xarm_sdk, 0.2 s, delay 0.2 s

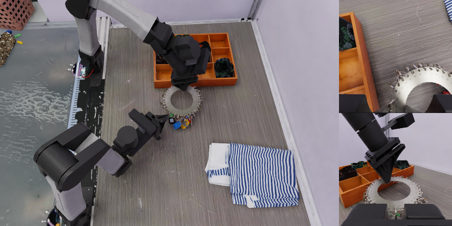R 303 8 67, 72 70 -3, 70 -72 0, 1. L 381 136 76, 50 -17 -85, -31 -95 1, 28. Camera 291 -361 832, 3 45 -89, 100 -7 0
right.set_servo_cartesian([303.1, 8.1, 67.2, 175.8, -88.0, 48.5])
right.set_gripper_position(13)
left.set_servo_cartesian([381.4, 135.8, 76.4, 179.3, -31.6, -17.6])
left.set_gripper_position(316)

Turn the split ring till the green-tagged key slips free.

right.set_servo_cartesian([301.1, 6.1, 66.8, 175.8, -88.0, 48.5])
right.set_gripper_position(140)
left.set_servo_cartesian([380.0, 135.5, 76.3, 179.4, -31.2, -18.3])
left.set_gripper_position(0)
